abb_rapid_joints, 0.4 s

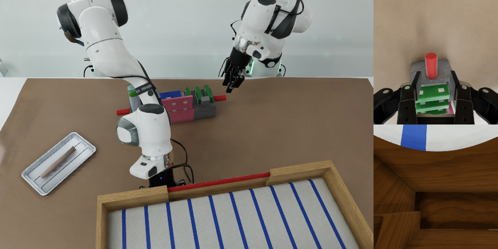R joints 18 47 4 -81 -34 161 42, 787 -74 39, 58 10 -81, 17 -99 0, 81. L joints -33 -34 -10 -165 -19 149 -123, 311 156 121, 17 -25 -95, 98 17 13, 45. Camera 1060 -13 860, -60 1 -80, 1 100 0
T_ROB_R: MoveAbsJ [18.3,46.8,4.3,-81.3,-34.0,161.5,41.7], vmax, fine, tool0;
T_ROB_R: g_MoveTo 80.9;
T_ROB_L: MoveAbsJ [-32.7,-33.7,-10.4,-164.9,-19.1,148.6,-122.7], vmax, fine, tool0;
T_ROB_L: g_MoveTo 44.9;

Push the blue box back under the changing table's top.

T_ROB_R: MoveAbsJ [18.2,46.4,4.3,-81.8,-34.1,161.7,41.8], vmax, fine, tool0;
T_ROB_R: g_MoveTo 80.1;
T_ROB_L: g_MoveTo 44.7;
